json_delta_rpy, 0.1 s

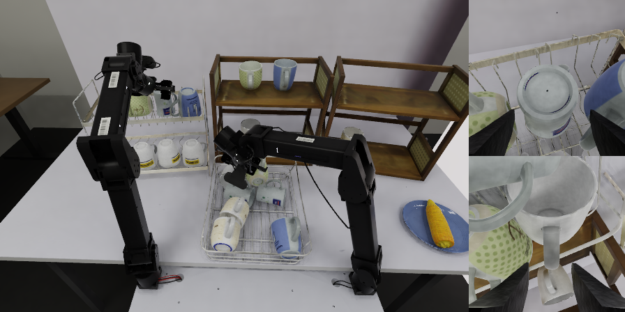R 325 49 127, 64 7 -76, 27 91 32, 38. L 468 329 311, 76 -12 -64, -17 -99 -3, 69. Camera -322 50 704, 76 2 -65, 2 -100 0

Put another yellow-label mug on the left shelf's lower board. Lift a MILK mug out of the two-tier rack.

{"right": {"position": {"x": 2.4, "y": -0.1, "z": -2.0}}, "left": {"position": {"x": 5.5, "y": -1.3, "z": -4.1}, "grip": 0.80}}
